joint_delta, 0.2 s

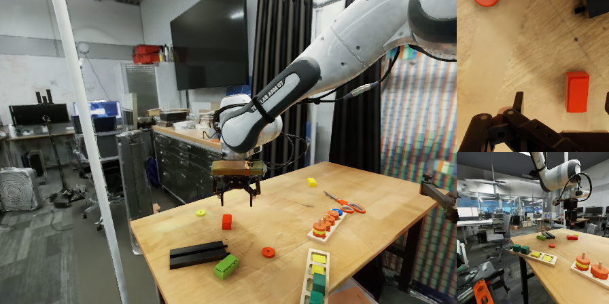R joints -27 14 26 -117 -11 132 55, 594 -29 90, 2 -3 -100, 77 64 0, 88. Camera 135 458 436, 69 -68 -24, -71 -70 -3

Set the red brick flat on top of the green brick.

R525644484612450506491499
